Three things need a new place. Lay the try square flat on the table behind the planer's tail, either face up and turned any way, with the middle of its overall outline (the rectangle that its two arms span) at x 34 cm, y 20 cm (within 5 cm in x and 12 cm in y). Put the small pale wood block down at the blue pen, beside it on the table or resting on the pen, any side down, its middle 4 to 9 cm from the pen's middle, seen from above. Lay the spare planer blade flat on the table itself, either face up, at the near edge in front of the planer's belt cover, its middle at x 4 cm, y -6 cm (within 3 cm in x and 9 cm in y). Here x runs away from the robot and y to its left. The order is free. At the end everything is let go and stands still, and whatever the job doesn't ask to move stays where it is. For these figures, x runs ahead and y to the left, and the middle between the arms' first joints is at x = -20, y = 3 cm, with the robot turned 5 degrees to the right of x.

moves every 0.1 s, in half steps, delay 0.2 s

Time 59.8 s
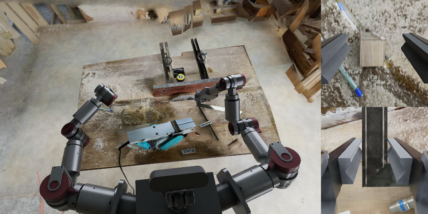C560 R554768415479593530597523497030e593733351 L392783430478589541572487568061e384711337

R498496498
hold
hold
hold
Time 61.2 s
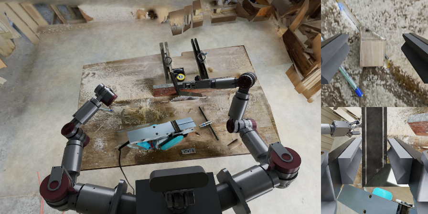C560 R515715406417548528555571543030e589729351 L392783430478589541572487568061e384711337

R498494498
hold
hold
hold
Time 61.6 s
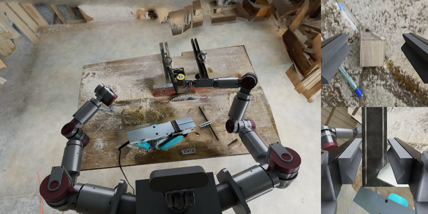C560 R512707404412539527547574548030e589729351 L392783430478589541572487568061e384711337

R494500495498496504490e500500500
R484498480493488511490e501508494
R474494465486480523490e503518488
R469486454478474534490e504528482
R477474453473472545490e505536474
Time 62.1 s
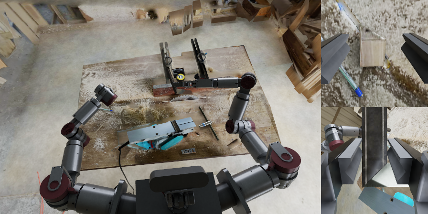C560 R510706401408534520539578548030e589730350 L392783430478589541572487568061e384711337

R492458463468474555490e505542470
R514448481463480562490e506544466
R538448506461488564490e506544464
R559456532461494562490e508540465
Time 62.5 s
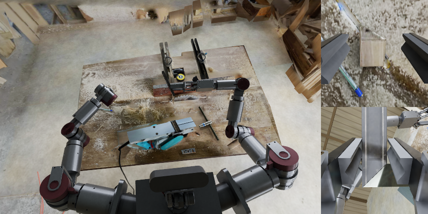C560 R506698393400501498500594535030e590737345 L392783430478589541572487568061e384711337

R573472550462500558490e507534469
R576486556465506549490e505530470
R565496551472506537490e505522476
R541502533484504522490e503512486
